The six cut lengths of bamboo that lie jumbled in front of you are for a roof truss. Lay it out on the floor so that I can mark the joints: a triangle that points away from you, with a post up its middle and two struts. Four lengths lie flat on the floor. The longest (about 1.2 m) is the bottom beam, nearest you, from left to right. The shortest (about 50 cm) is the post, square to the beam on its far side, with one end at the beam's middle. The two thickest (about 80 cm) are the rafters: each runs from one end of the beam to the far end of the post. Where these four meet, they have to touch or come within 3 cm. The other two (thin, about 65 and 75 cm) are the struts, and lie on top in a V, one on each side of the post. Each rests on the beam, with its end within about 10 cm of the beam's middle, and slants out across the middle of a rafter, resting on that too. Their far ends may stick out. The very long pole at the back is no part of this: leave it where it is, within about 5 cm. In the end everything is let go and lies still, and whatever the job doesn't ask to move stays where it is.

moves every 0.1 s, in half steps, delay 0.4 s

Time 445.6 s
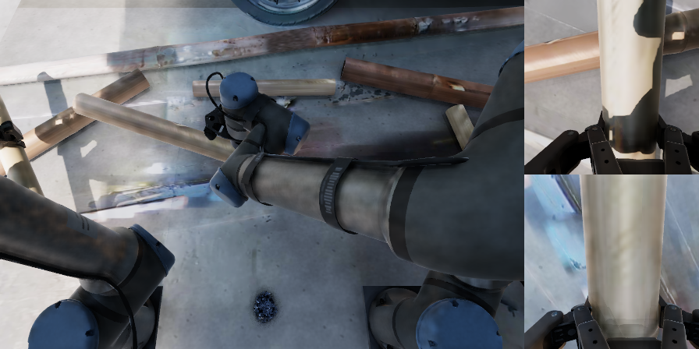C567 R489686338500600500534500594060 L325672340491598515586500551050

hold
L503502486500504500490
L507506469498508498490
L515512436496516496490
L521514415494520497490
L528520386492528497490
L533522372489532495490
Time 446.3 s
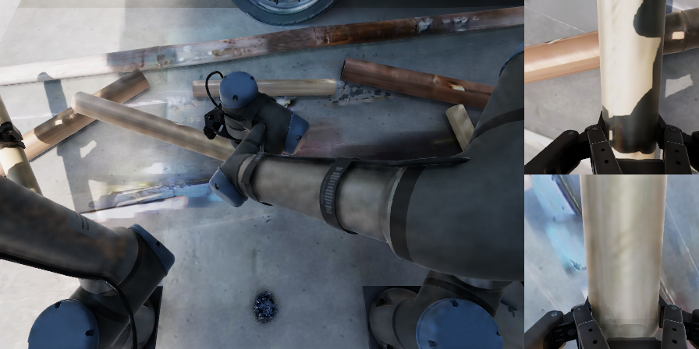C567 R489686339500600500535500594060 L326673338491598515587500549050

L534524362489534495490
L534524362489534495490
L532530362490534497490
L532532362488534497490
L529554374490530499490
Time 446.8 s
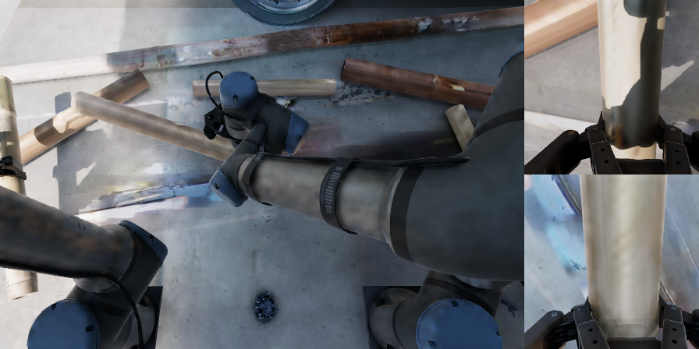C567 R489686339500600500534500594060 L331677313497600509596500528050

L526572387490528501490
L519590432494516501490
L511592469496508498490
L504580498
L504566498
